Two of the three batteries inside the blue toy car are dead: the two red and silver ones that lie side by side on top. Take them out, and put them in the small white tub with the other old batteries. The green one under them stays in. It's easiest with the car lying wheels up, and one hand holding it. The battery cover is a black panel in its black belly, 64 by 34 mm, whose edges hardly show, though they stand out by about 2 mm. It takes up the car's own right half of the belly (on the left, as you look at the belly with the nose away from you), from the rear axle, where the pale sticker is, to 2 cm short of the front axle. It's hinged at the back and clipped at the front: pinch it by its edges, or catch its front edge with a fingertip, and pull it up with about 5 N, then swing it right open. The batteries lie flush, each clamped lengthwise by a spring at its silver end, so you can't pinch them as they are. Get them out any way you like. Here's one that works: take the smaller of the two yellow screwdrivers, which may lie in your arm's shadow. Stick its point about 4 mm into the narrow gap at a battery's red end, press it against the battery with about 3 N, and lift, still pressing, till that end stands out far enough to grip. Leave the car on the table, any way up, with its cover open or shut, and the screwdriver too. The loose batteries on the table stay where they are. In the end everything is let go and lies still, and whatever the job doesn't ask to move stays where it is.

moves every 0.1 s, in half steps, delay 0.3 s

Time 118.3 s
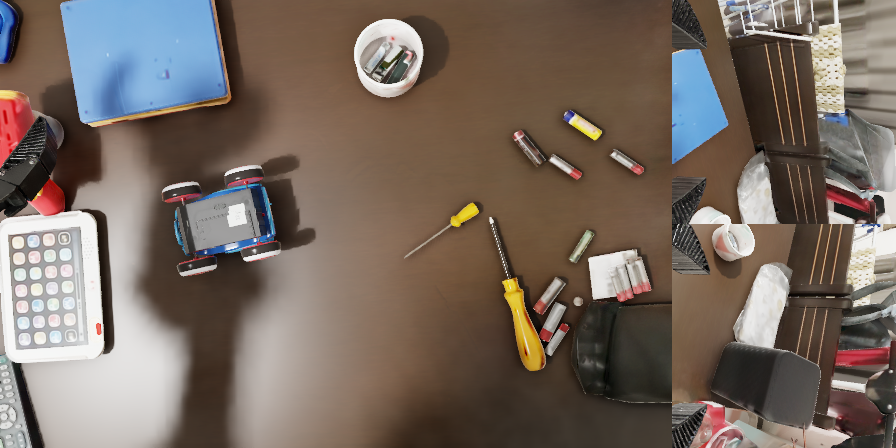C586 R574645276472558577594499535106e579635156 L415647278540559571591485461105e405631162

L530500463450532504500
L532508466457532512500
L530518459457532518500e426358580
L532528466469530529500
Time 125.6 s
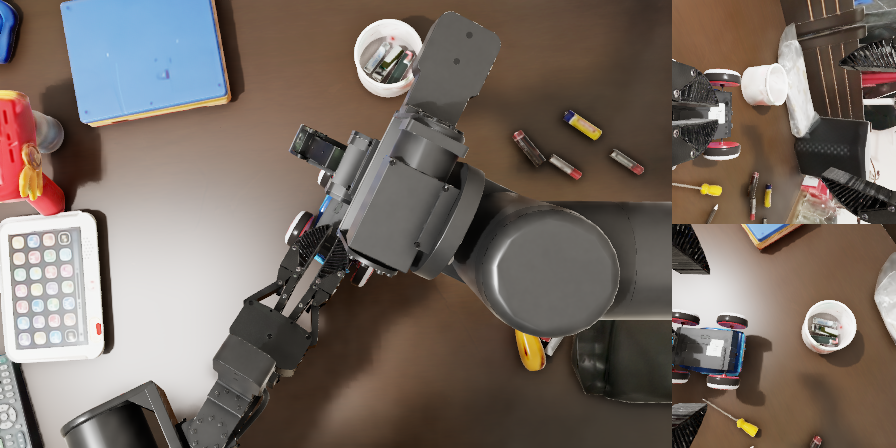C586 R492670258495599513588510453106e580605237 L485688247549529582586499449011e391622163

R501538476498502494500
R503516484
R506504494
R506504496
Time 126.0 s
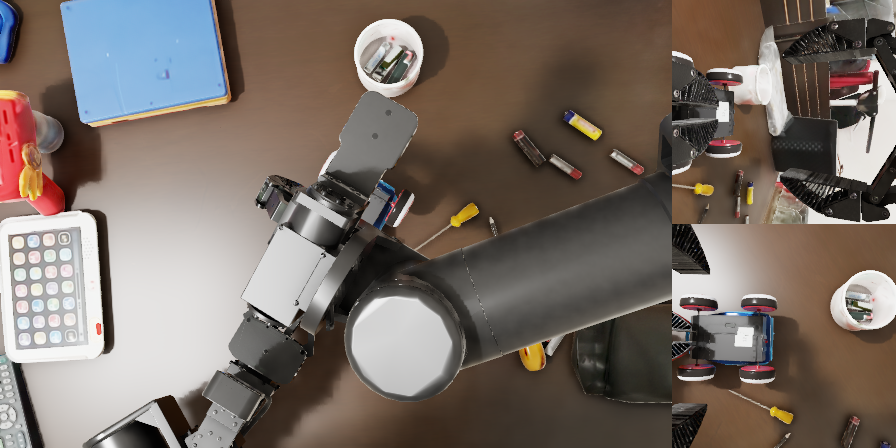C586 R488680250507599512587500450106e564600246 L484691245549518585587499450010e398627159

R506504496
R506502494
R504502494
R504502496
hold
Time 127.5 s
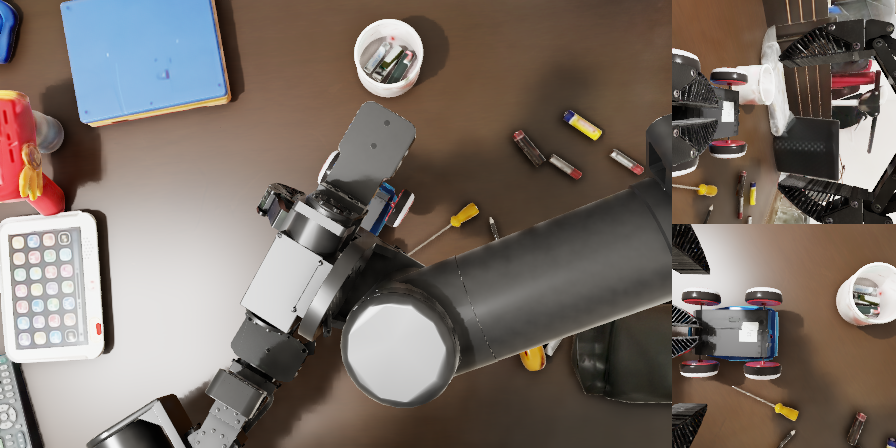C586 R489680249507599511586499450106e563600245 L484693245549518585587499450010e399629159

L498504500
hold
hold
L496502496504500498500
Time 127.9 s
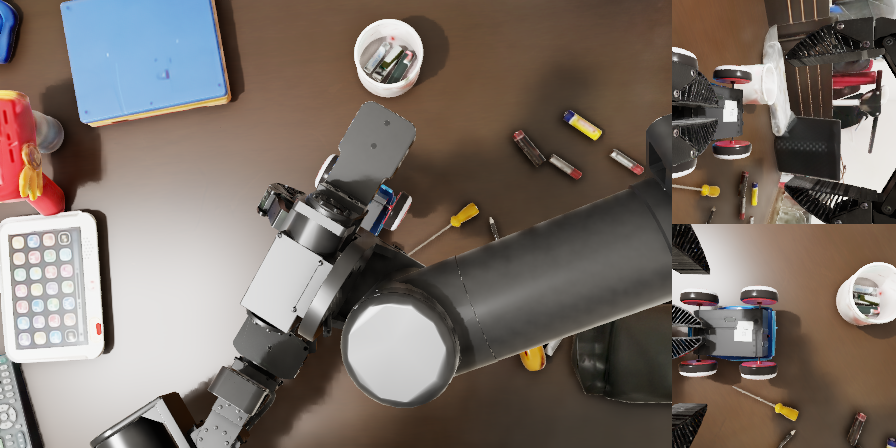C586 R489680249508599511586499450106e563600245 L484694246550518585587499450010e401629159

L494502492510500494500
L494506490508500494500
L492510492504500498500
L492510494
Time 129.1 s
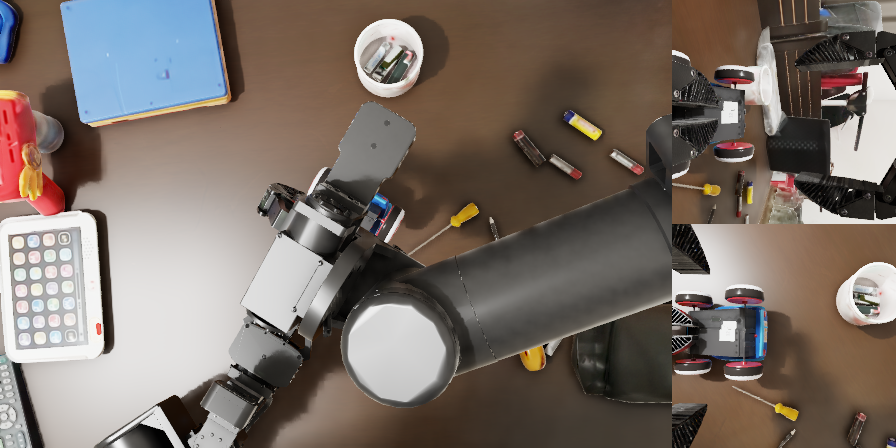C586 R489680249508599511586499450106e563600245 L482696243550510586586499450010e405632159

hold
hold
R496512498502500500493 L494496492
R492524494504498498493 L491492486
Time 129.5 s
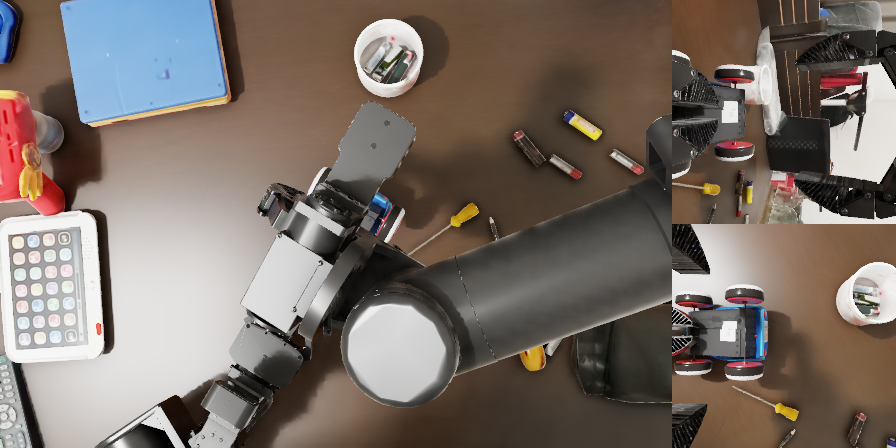C586 R489680249508599511586499450106e562601245 L483696243550510586586499450010e405632159

R488532491506498496488 L479484473500506500507
R486532491506498496490e460490508 L472478465502514498507
R488534491506498498487e459486510 L462476458502518498517
R490528498508496496491 L460474458500518498514
R492530496508498496488 L458474456500520498521
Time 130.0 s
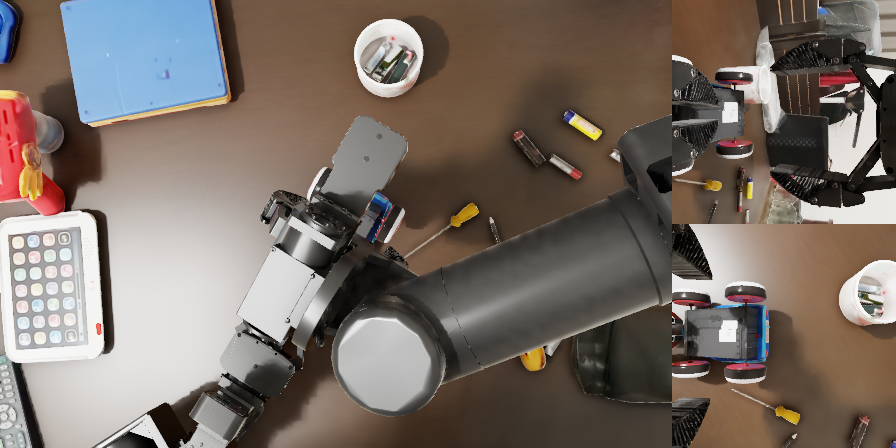C586 R488686247509599513586499449095e559602245 L479693238555510583584499445015e400629158

R488530493508498498491 L460474456500520498515
R492520494504498498494 L475486475500510500510
R494508498e486494501 L490496494
R496500502e492490504 L502496500
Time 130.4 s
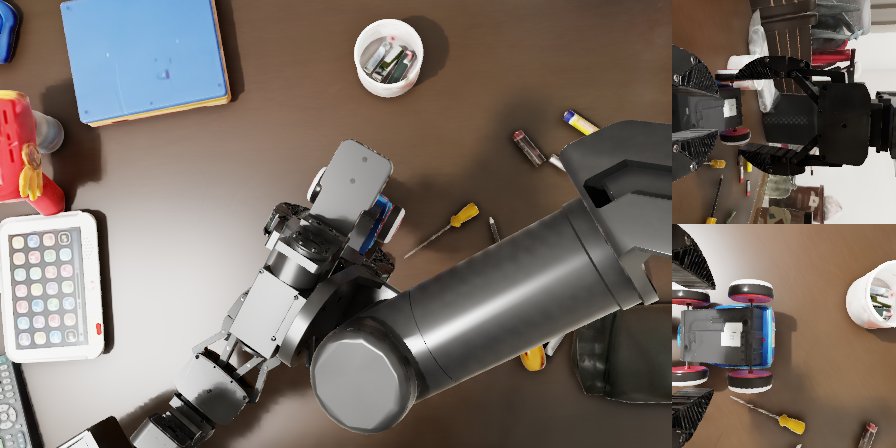C586 R486692246511598519587500451083e553602245 L471688229566508574575499434036e392623158

R496496506
R496496504
R496498502
hold
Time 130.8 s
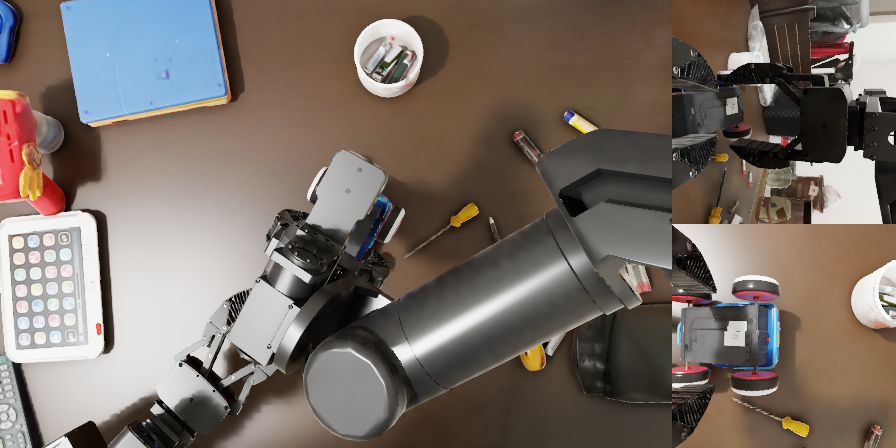C586 R486693246512597519587499451081e550602245 L470687228567509574574499433039e390620158

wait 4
R502522506500500500493
R504544510500500498493
R510546506498502498495
R508536502
R506518500498500500460
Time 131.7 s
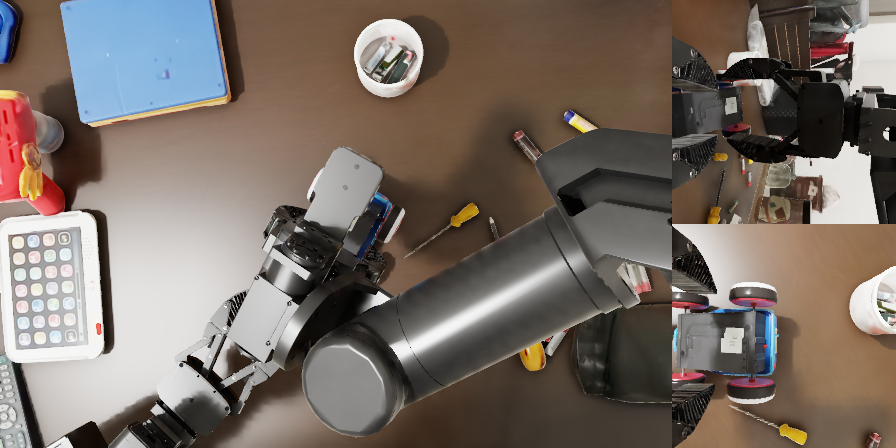C586 R485697248511597521587500451076e550603244 L470687228567509574574499433039e390620158

R506508498498500498460
R504502498500500498460
R502502498500502500460
R502502498500502500460
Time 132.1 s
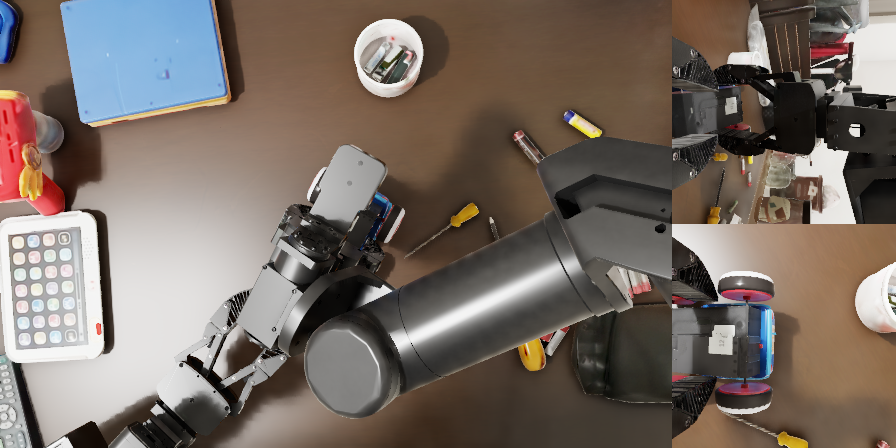C586 R486701248511597520587500451059e550605243 L470687228567509574574499433039e390620158

R502502498500500500460
hold
hold
hold
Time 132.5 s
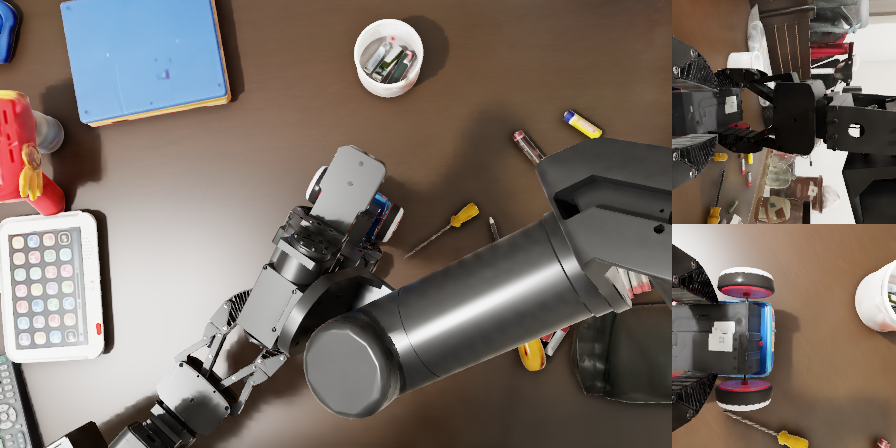C586 R486701248512597520587500451059e550605243 L470687228567509574574499433039e390620158

hold
R500488498498502500490 L494500506500508498511
R500476498 L485500513502516498511
R494460502489510515490 L479502521504520500520
R488448505481520527490 L477502521502520502515
R492452506474526533490 L479502521502520502521
R486458499474526535490 L479500519502520500515
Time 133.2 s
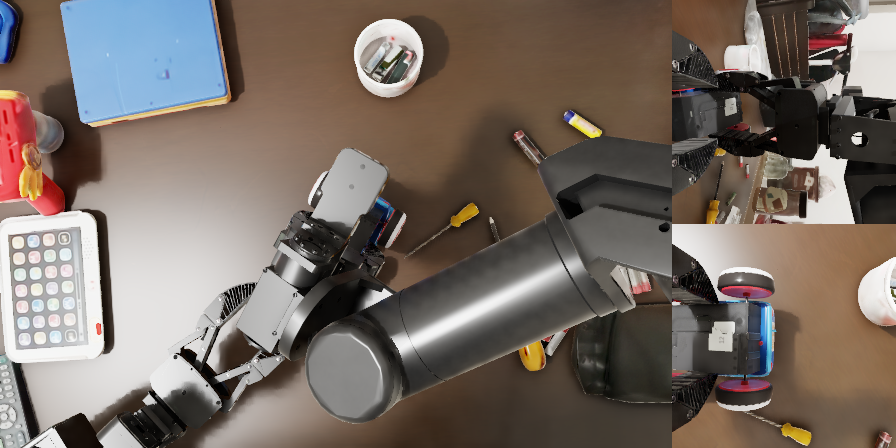C586 R486698246509598516586500449059e555605243 L468687230574507567568498426051e390620161

R490470500472526535490 L479500521502518500520
R488476501472526537490 L481502519502518500514
R492480504472528537490 L483500519504518500520
R492480504472528535490e566554429 L485502519504518500515
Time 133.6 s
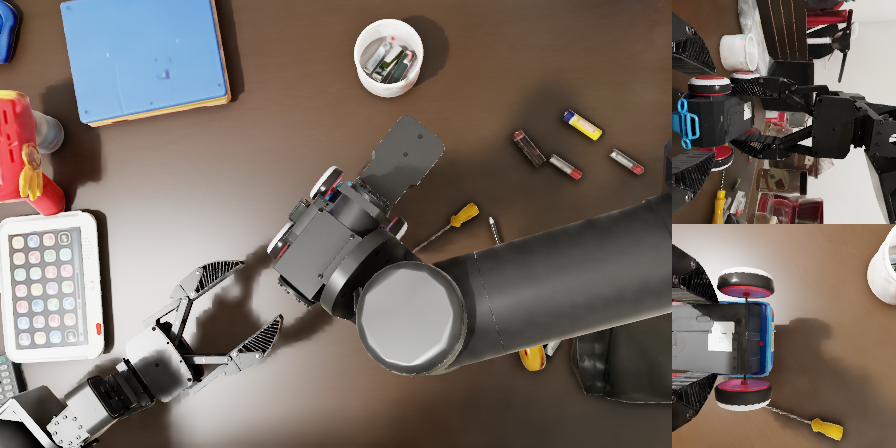C586 R484690245484599494573508432059e572609238 L464687234583506555555498417076e389621167

R492480504472528535490e554558421 L491502518502518500516
R492482500472530537490 L497502516502516500510
R494482504472530535490 L505500514502514500506
R496480506472528535490e528542425 L511502513502512500500
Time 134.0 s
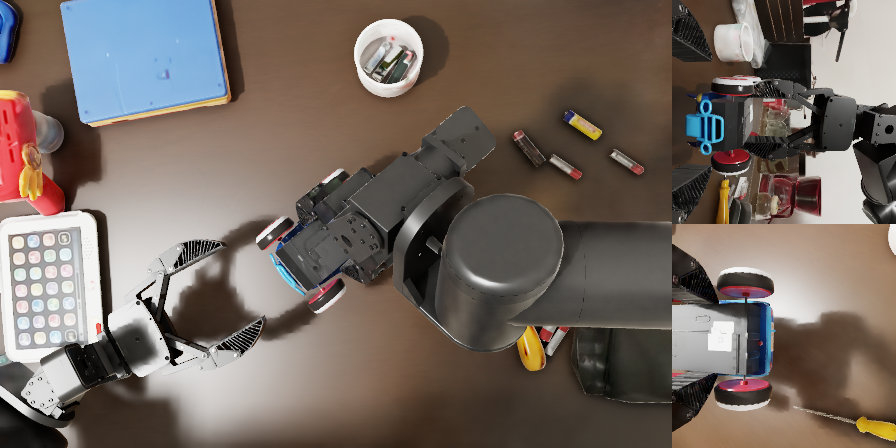C586 R482687245458589480557508418059e585616226 L461687237590504544544499410096e391622171

R496482506472528535490e512554410 L517502511502512500500
R496486502470528535490 L520502509500512500500
R496490502483518521490 L512502507500506500500
R498494504494508508490 L502502504
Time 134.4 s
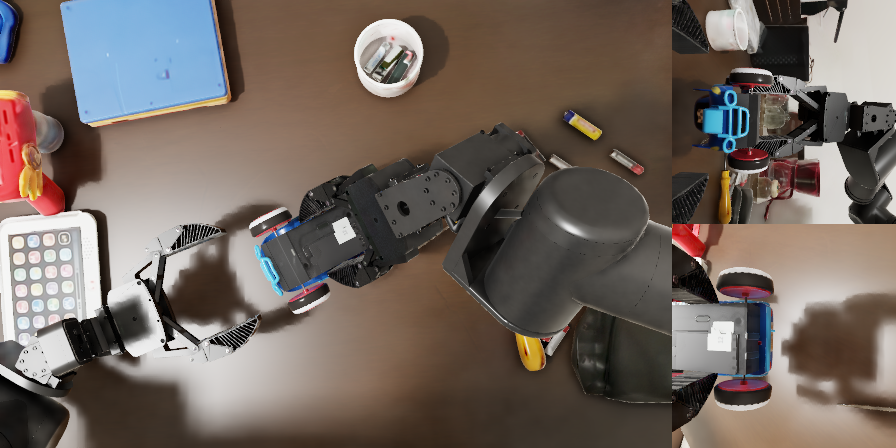C586 R481684244435571474539503408059e590624213 L464687238593503536536500407100e393624175

R498492506
R498492506
R498494504
R496494504
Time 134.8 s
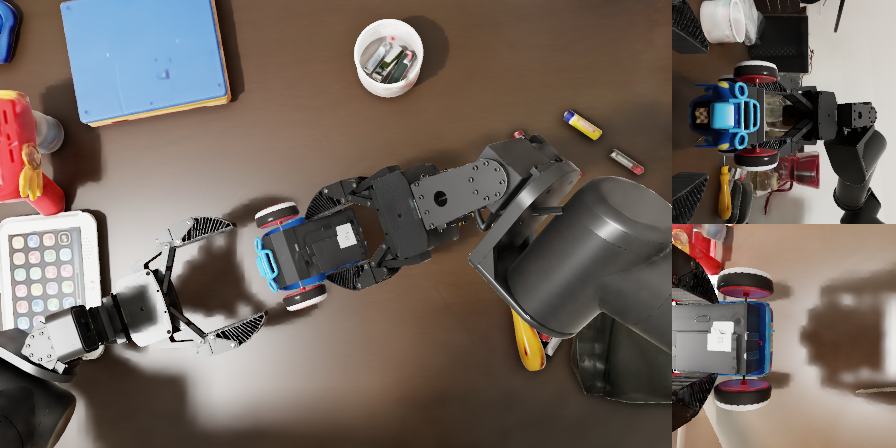C586 R481684244429566475533500406059e590628205 L465687239594503534534500406100e394624176

R498494504
R500496502
hold
hold
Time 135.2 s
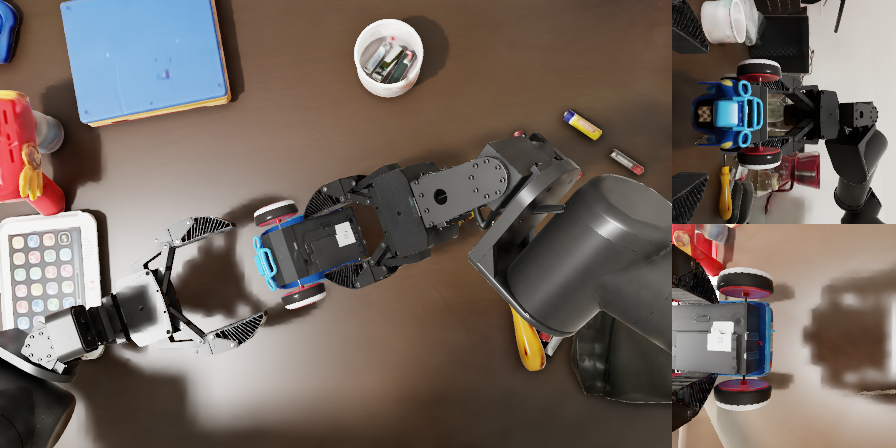C586 R481683245429565474533499406059e590628205 L465687239594503534534500406100e394624176

hold
L520496507
L537494514502504500500
L553492515502506500493
L557496519500502500493
L559498517500502500491
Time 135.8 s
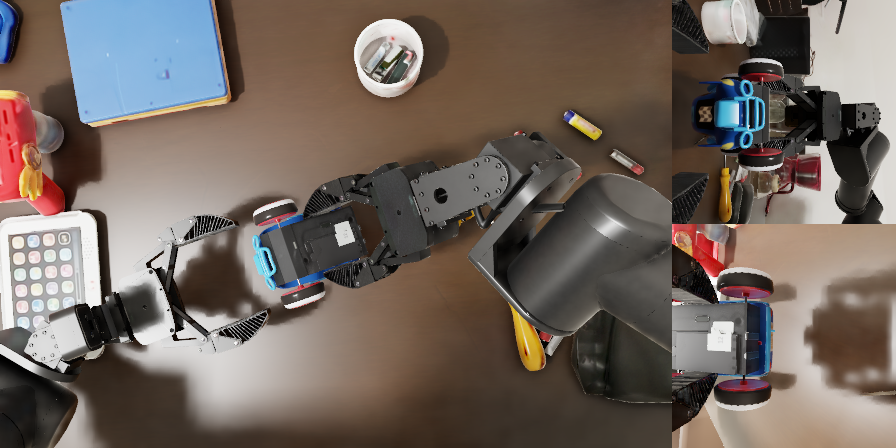C586 R481683245429565475533500406059e590628205 L469687241594504533533500406100e394625177

L559500517502502500494
L545498514
L532498510
L514500505500500500460
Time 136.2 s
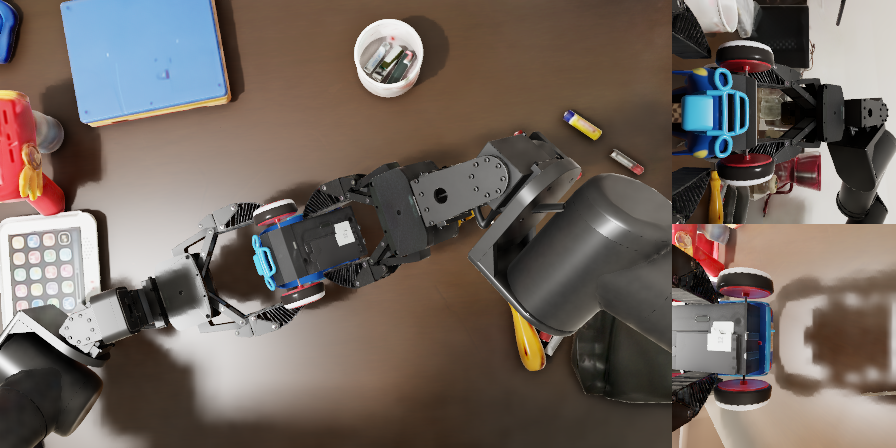C586 R481683245429565475533500406059e590628205 L479687244594504533533500406092e396626180

L506500500500500500460
L504500498500502500460
L502500498500502500460
L502500498500500500460
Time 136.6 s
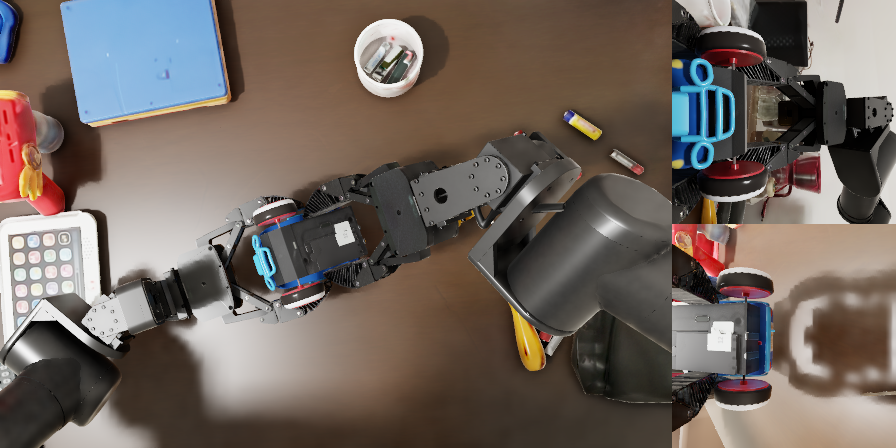C586 R481683245429565475533500406059e590628205 L483686246594503533533500406076e398627181

L502500498500500500460
hold
hold
hold
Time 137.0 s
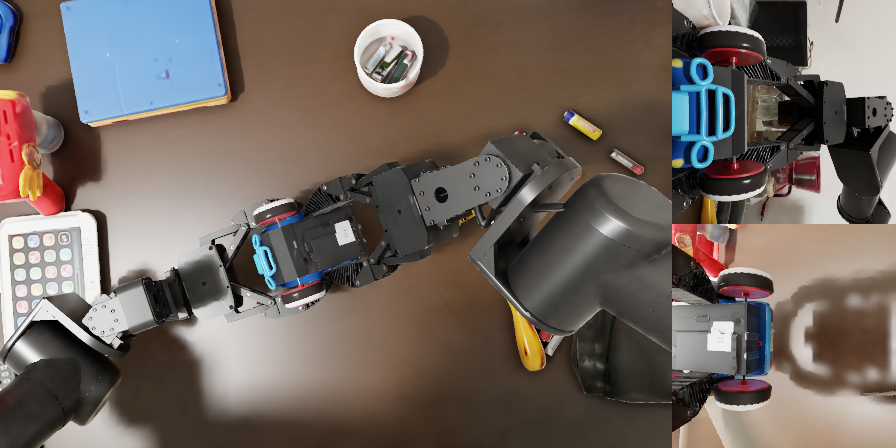C586 R481683245429565475533500406059e590628205 L483686246594503533533500406076e398627181

hold
R498500500500500500514
R498500500500500500513
R500500500500500500512
R500502500500500500506
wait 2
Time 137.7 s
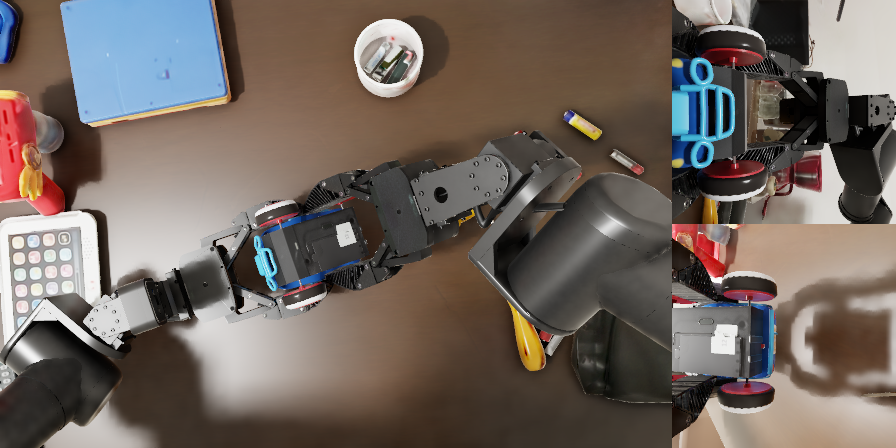C586 R481682245429565475533500406069e590628206 L483687245594504533533500405076e398627181

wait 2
R516486505502500498500
R534468510502500496500
R534464506505500486490
R520466497507502476490e486510495
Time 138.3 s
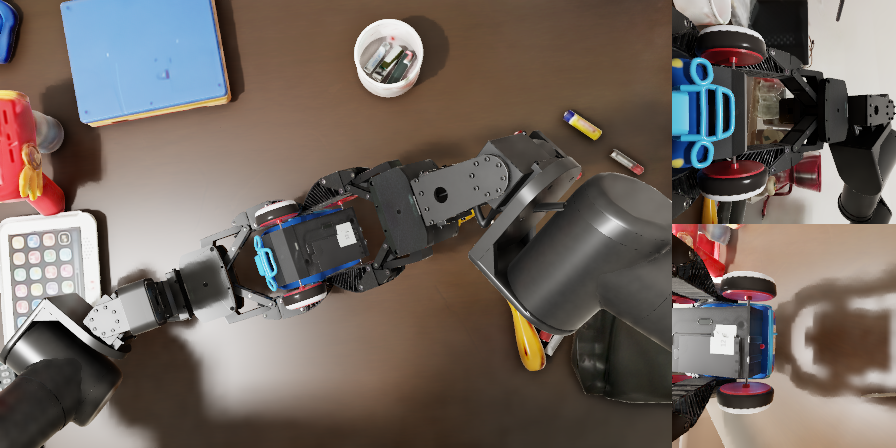C586 R482681245429566474534500406071e591628206 L483687245594504533533500405076e398627181

R509464488509500474482e474514503
R501460484507500478487
R502476492505498486491
R496486498
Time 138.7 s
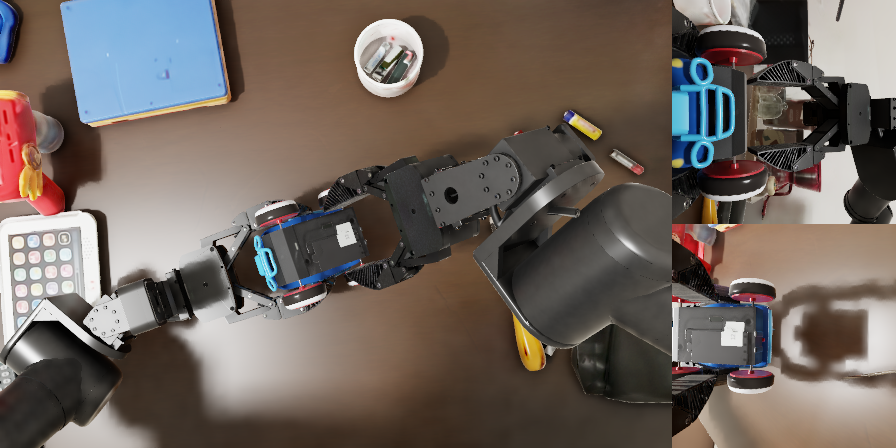C586 R487675245439576478533499406061e591627207 L483687245594504533533500405076e398627181

hold
hold
hold
R494514496500502502500
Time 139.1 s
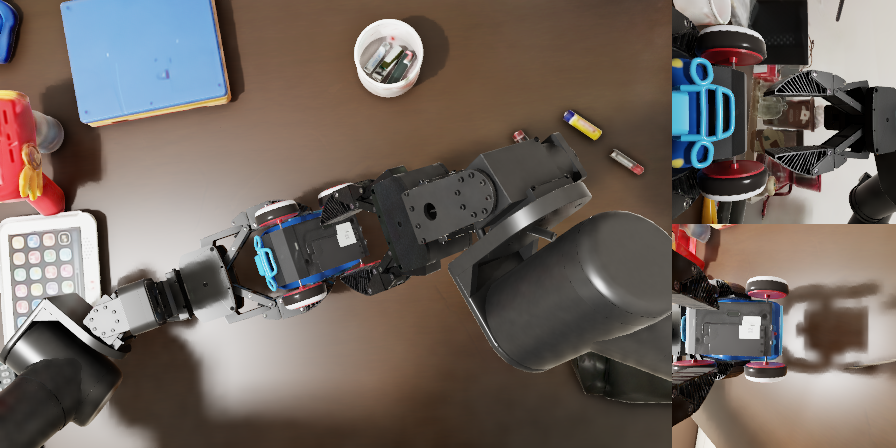C586 R487672244444580479533499406052e589628208 L483687245594504533533500405076e398627181

R486530493500502504500
R485534489498502504493
R485530489498502504493
R486520491500502502495e485518477
R490516492e485516481
R492506496498500502471
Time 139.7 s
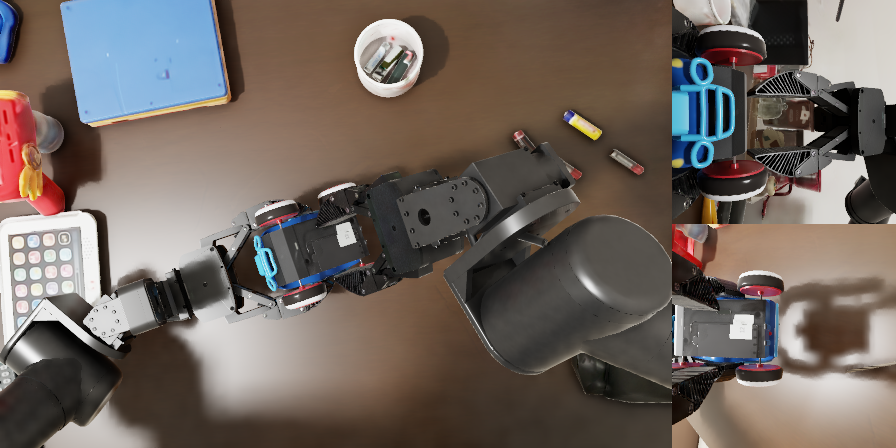C586 R485678243442579481532500405048e588629206 L483687245594504533533500405076e398627181

R498504500498500500471
R500502498500500500478
R500502498500500500485
R500502498500500500485
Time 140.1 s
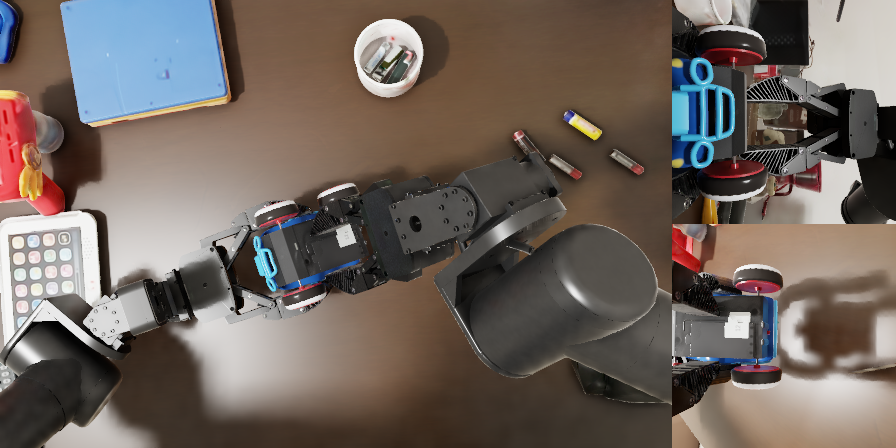C586 R484679242441579480532500405034e586631204 L483687245594504533533500406076e398627181

R498502498500500500485
R502498500
R508494502
R510492502496500510490
R512490503493500520490
R514492505491500528490 L498506498
R516492505488500531490e501518440 L496508498
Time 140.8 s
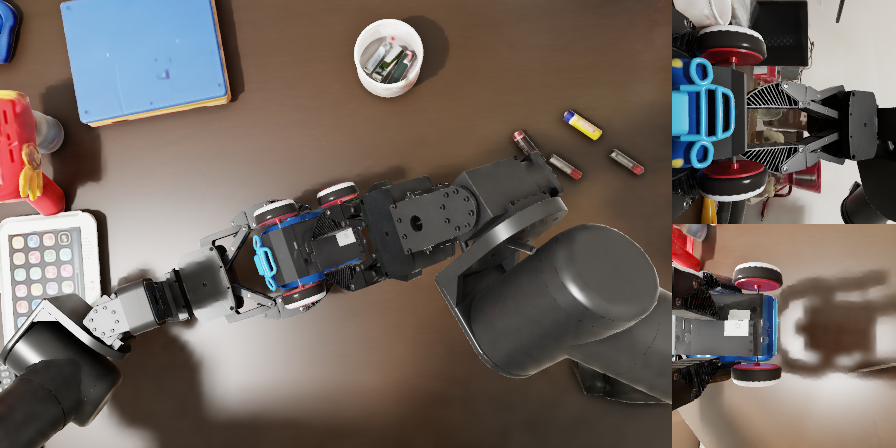C586 R484679242438576479532500405034e587631201 L483686246594503533533501406076e398627181

R512494505493502520490e490518455 L496510500
R504496504498504506490 L492512500
R500494502 L490512500
R500494504 L492510502
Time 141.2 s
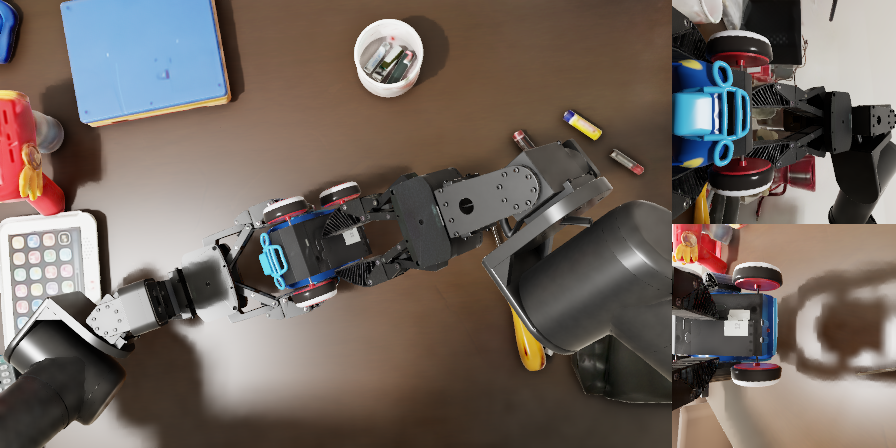C586 R487678243427564475532499405032e589632195 L485685245595501532532501405076e398627181

R500494504 L492510502
R500496504 L494506502
R500496502 L496502502
hold
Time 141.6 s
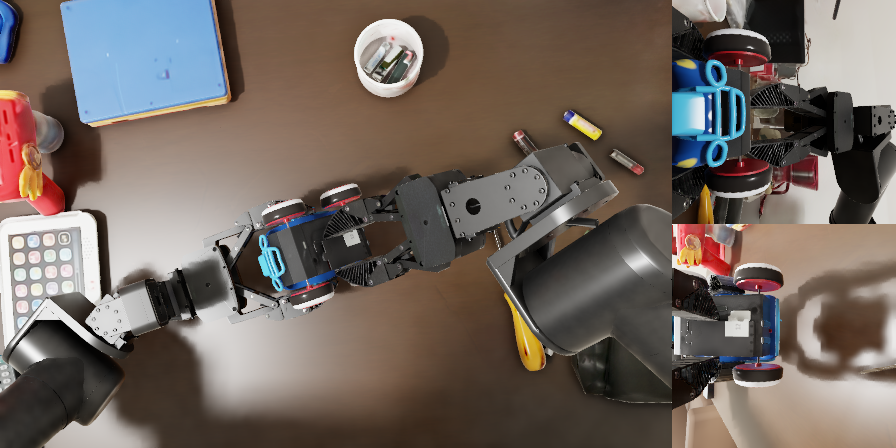C586 R486678243427564476531499405032e588633194 L484686245595503532532501405076e398627181

hold
hold
hold
R512494505500500500507
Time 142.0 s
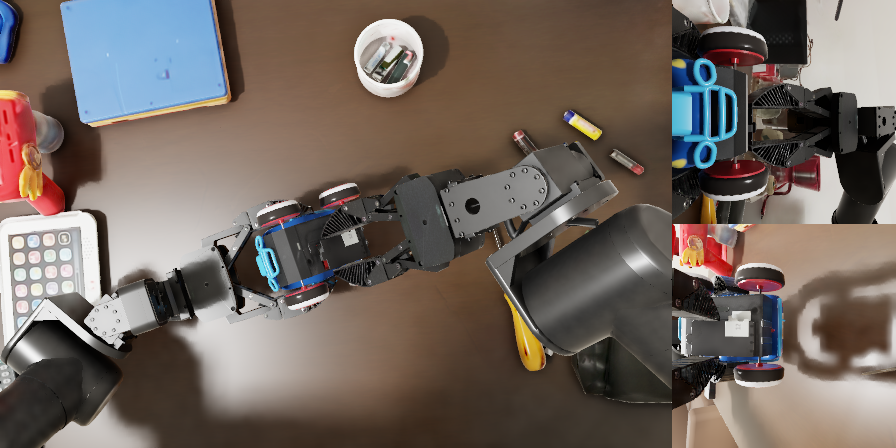C586 R486677243427564476532500405032e588633194 L484686245595503532532501405076e398627181

R522490507
R533488512
R537490512e501504484
R539496512e497506480 L504496498
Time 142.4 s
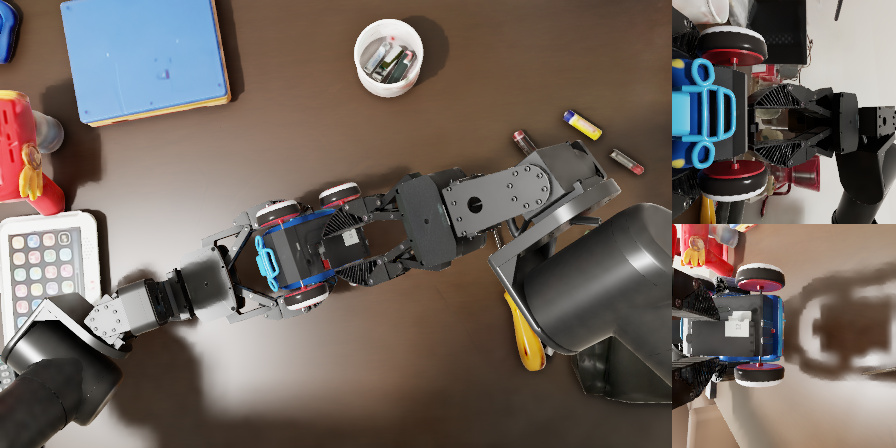C586 R489676244427564476532500405033e589633193 L483687245594504533533500406076e398627181

R536502510 L504496500
R522504505498500500514
R510504500498500500508
R500502498500500500505
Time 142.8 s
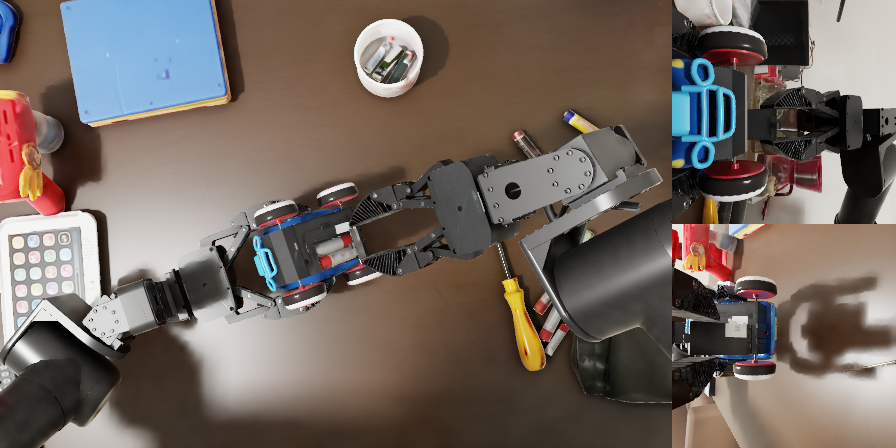C586 R495674246427564476532500405033e590633192 L483687245594504533533500406076e398627181

hold
hold
hold
R478494491503500488500
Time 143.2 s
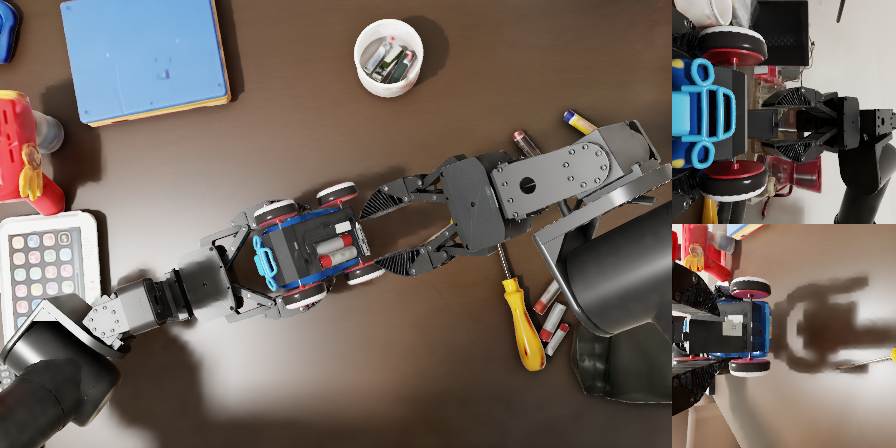C586 R496675246427564476532500405040e590632192 L483687245594504533533500406076e398627181

R457484484507500476500
R437468477511496477500
R435468477511496477500
R454480498505496488500e479488567
R469488521e495480560
R526518539
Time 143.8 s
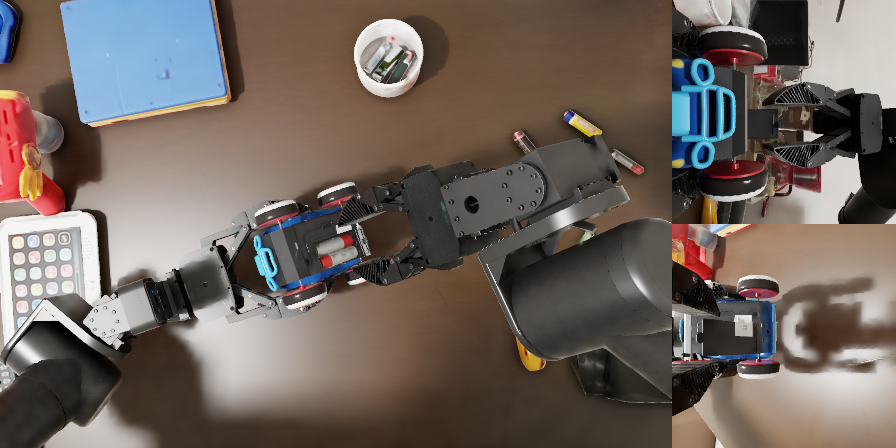C586 R489672244441578481530499405040e587632198 L483687245594504533533500406076e398627181

R556534533
R571556525
R567564523
R557576517
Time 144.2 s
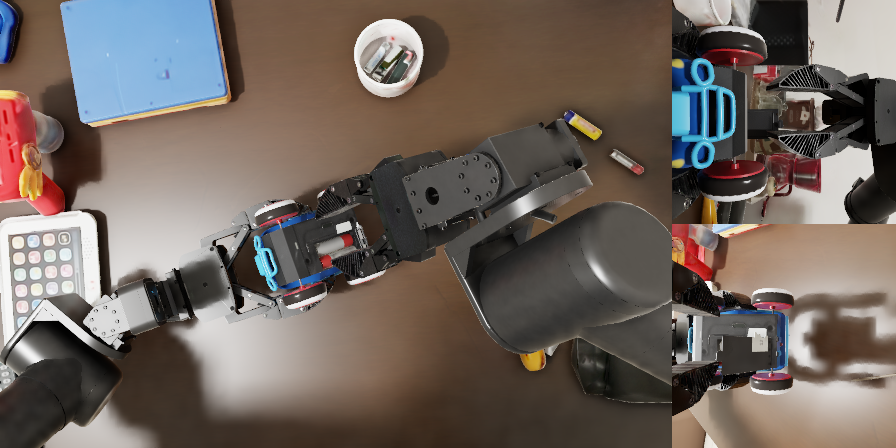C586 R491675249441578480533500406040e588630204 L483687245594504533533500406076e398627181

R551582517
R530552505
R512518501
hold
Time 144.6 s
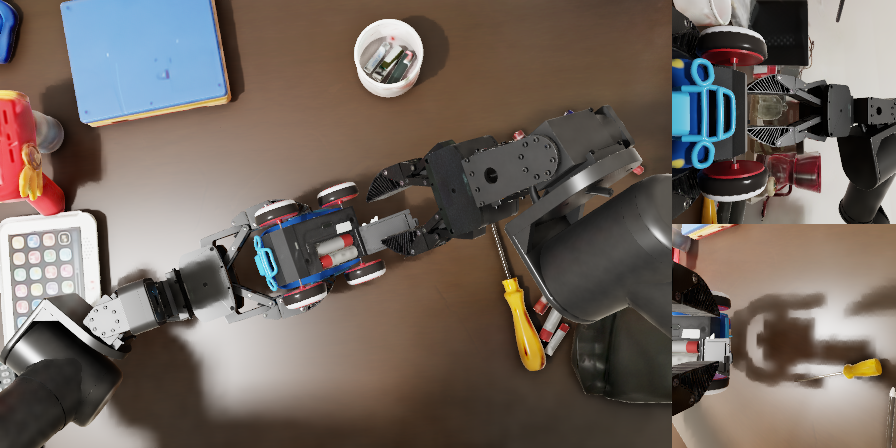C586 R502689252441578480532500405040e593629201 L483687245594504533533500406076e398627181

hold
hold
R534492504507490488500
R570486507513478475500
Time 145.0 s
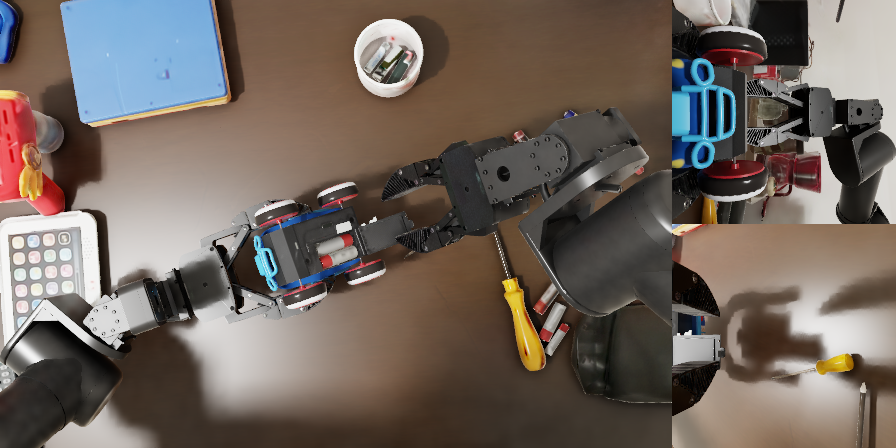C586 R503690252443579479533499406040e595627201 L483687245594504533533500406076e398627181

R580506506520470467493
R568530497520466465493
R553550487514470469491
R545556490511474475494e511478527
R528568491507484484500e503488520
